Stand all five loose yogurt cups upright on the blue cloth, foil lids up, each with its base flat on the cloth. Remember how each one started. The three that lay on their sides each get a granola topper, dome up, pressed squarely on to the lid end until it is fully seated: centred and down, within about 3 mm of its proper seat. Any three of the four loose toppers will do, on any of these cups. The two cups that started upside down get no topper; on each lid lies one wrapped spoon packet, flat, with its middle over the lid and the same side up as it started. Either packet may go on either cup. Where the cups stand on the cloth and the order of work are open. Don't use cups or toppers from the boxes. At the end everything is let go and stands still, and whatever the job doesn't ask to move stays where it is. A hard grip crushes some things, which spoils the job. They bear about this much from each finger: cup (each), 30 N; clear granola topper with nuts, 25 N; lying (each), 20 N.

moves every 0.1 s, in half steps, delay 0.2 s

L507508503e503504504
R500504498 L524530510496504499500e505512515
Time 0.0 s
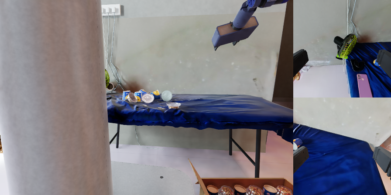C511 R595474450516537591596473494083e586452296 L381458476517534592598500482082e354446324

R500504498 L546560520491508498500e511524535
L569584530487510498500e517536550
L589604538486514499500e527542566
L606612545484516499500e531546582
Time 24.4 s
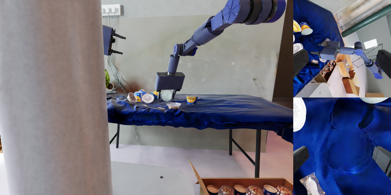C511 R525545478490591540597500525082e563460368 L468470481596526507527413458081e377464392

R397508481477482494500e429456568
R415498479480484493500e441460554
R440494483489488494500e458470536
R464494490493492497500e475482521
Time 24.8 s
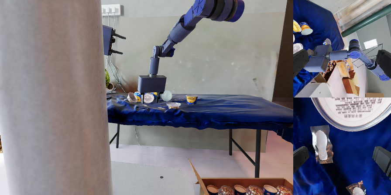C511 R503550474491597521593501537082e547453383 L468470481596526507527413458081e377464392

R485498497e489492508
R496498501
hold
hold
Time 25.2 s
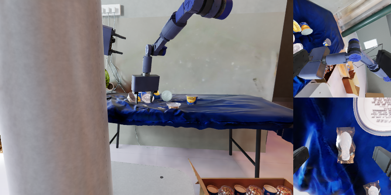C511 R497550472492598516591501541082e542449388 L468470481596526507527413458081e377464392

hold
R502504500500500500495
R504506499500500500495
R504506501500500500491
R502506502500500500491
R502508502500500500491
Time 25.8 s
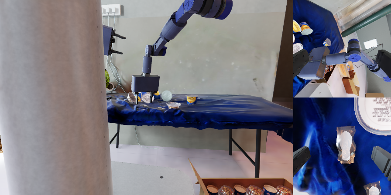C511 R497550472492598516591501541077e542449388 L468470481596526507527413458081e377464392

R504508501500498500491
R504506501500498500491
R502504502500500500491
R502506500500500500491
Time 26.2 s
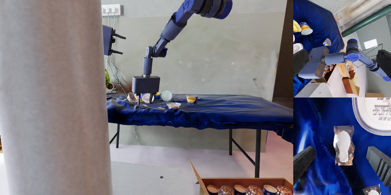C511 R498552472492598516591500542065e542448389 L468470481596526507527413458081e377464392

R500508500502500500491
R500508500500500500491
R500504500500500500491
R500502502500502500493
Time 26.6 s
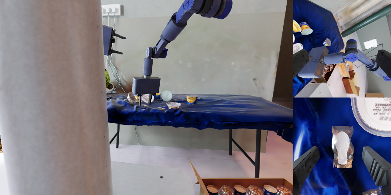C511 R498553472492598516591500542053e542448389 L468470481596526507527413458081e377464392

R500504500
R500504500
R500504500
R500500500
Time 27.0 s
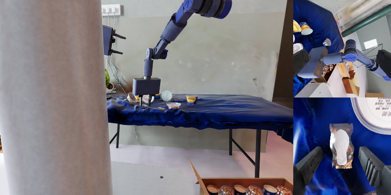C511 R498554472492598516591500541045e542448390 L468470481596526507527413458081e377464392

R500500500
R500500498
hold
hold
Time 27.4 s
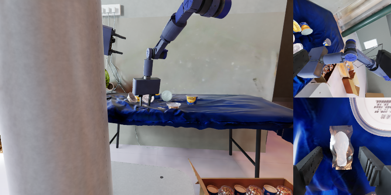C511 R498554473492598516591500541045e542447390 L468470481596526507527413458081e377464392

hold
hold
R500502500500502500495
R500502500500502500495
R500502500498500500491
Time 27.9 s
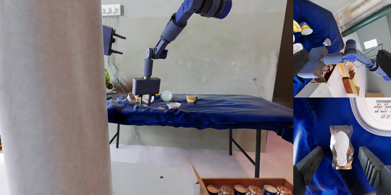C511 R498554473492598517591500541044e542448390 L468470481596526507527413458081e377464392

R500502500500500500491
R500500500500500500491
R500500500500500500491
R500500500500500500491
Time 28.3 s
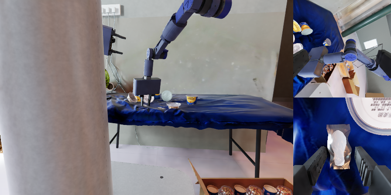C511 R499554473493598516591500540034e542447390 L468470481596526507527413458081e377464392

R498500500500500500491
R500500500500500500491
R500500500500500500491
R500500500500500500491
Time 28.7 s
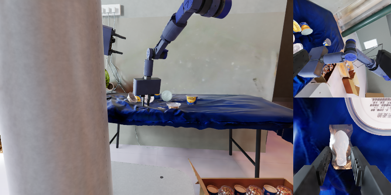C511 R499554473493598516591500541024e542447390 L468470481596526507527413458081e377464392

R500500500500500500495
R500500500500500500495
R500500502500500500495
R498484498500500500506
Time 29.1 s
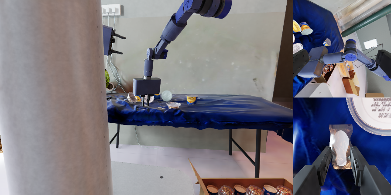C511 R499554473493598516591500541023e542448390 L468470481596526507527413458081e377464392

R495468495
R485432486
R478402482
R527412491
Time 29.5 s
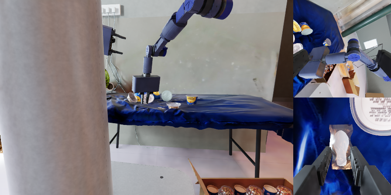C511 R497548472493598516591500541023e543449387 L468470481596526507527413458081e377464392

R578432502
R601440506
R594440505
R554466504
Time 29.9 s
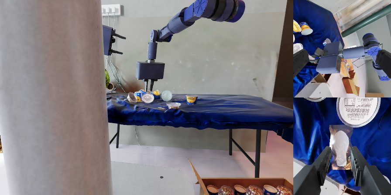C511 R506531471492598516591500541023e550454381 L468470481596526507527413458081e377464392

R514492501
hold
hold
hold
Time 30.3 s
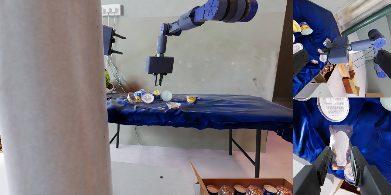C511 R516525472493598516591500540023e558456379 L468470481596526507527413458081e377464392

R560518507498518500500e526506495
R697552518496560501500e581514485
R803562521500590498500e622514475
R752536512502570498500e600506477
R612512502502528498500e543502490
R522502500
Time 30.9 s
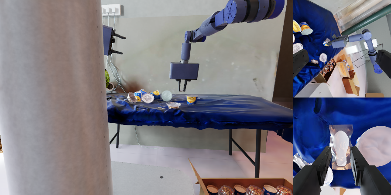C511 R557534475500599517600501497023e571458377 L468470481596526507527413458081e377464392

hold
hold
hold
R500502498
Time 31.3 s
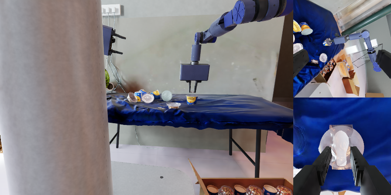C511 R566534475502598518599500490023e577458376 L468470481596526507527413458081e377464392

R500506498
R502508498
R502506498
R501506496500500502500
R502508498
R500508500
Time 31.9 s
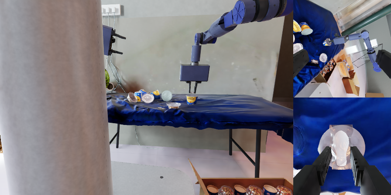C511 R566535475501598518599501490023e576458375 L468470481596526507527413458081e377464392

R500508500
R500508500
R500506500
R500504500
